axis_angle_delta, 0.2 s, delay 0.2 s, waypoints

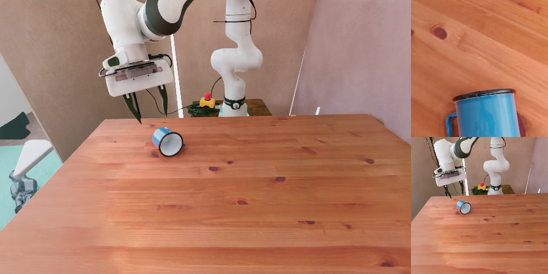R 433 -348 123, 21 16 -96, 46 -89 -5, 83. Camera 1008 -178 413, -83 0 -55, 3 100 -4

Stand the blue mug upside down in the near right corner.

position: -3.3 -1.0 -2.1; rotation: 0.45 -0.89 0.11 17.5; gripper: 8.4
